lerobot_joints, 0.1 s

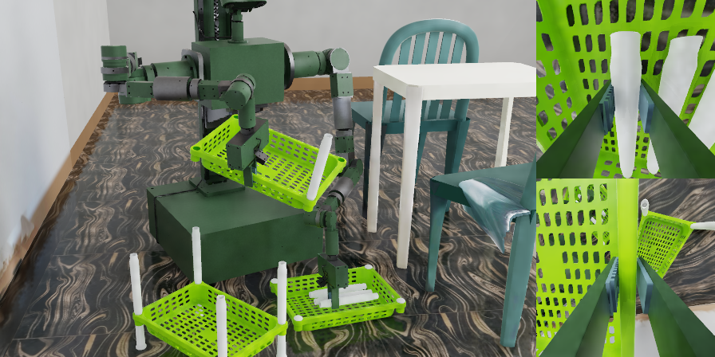R joints 7 70 -3 -68 110 93 13, 504 -206 535, -20 14 -97, 56 -80 -23, 17. L joints -106 -93 150 -65 -5 70 43, 452 117 31, 16 -4 -99, -97 19 -17, 22. Camera 1907 -905 1111, -83 44 -34, 47 88 0
{"right_j1.pos": 7.0, "right_j2.pos": 69.6, "right_j3.pos": -3.3, "right_j4.pos": -67.9, "right_j5.pos": 110.3, "right_j6.pos": 93.2, "right_j7.pos": 12.6, "right_grip.pos": 20, "left_j1.pos": -105.8, "left_j2.pos": -93.0, "left_j3.pos": 149.7, "left_j4.pos": -65.4, "left_j5.pos": -5.4, "left_j6.pos": 69.5, "left_j7.pos": 43.0, "left_grip.pos": 26}

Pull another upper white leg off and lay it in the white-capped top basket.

{"right_j1.pos": 7.4, "right_j2.pos": 69.0, "right_j3.pos": -3.9, "right_j4.pos": -68.4, "right_j5.pos": 111.8, "right_j6.pos": 93.5, "right_j7.pos": 11.6, "right_grip.pos": 0, "left_j1.pos": -105.8, "left_j2.pos": -93.0, "left_j3.pos": 149.7, "left_j4.pos": -65.4, "left_j5.pos": -5.4, "left_j6.pos": 69.5, "left_j7.pos": 43.0, "left_grip.pos": 0}
